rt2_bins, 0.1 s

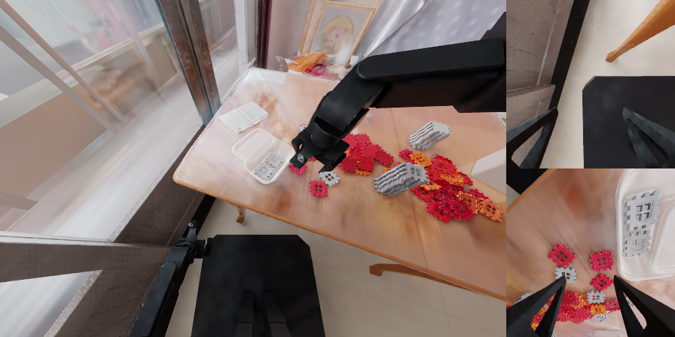R 442 -139 82, 0 -1 -100, 75 66 -1, 73. L 251 265 -295, 30 0 -95, -1 -100 0, 99. Base. Camera 219 24 422, 50 0 -86, 0 -100 0

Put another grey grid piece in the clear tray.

0 127 125 127 128 126 130 65 128 128 128 128 128 128 2 128 128 128
